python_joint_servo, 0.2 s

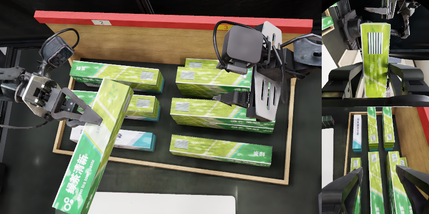R joints -56 -25 38 51 49 -77, 210 -179 255, 9 78 -62, 100 -10 2, 52. L joints 38 -3 31 -100 54 33, 130 19 296, -27 -95 -13, -8 -11 99, 33. Camera -17 -214 850, 29 22 -93, 6 -98 -21
right.servo_j([-0.972, -0.430, 0.657, 0.890, 0.850, -1.351])
right.gripper.move(0.052)
left.servo_j([0.656, -0.044, 0.538, -1.747, 0.950, 0.576])
left.gripper.move(0.033)

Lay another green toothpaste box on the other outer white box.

right.servo_j([-0.989, -0.410, 0.660, 0.921, 0.863, -1.374])
right.gripper.move(0.053)
left.servo_j([0.671, 0.007, 0.598, -1.935, 1.051, 0.720])
left.gripper.move(0.023)
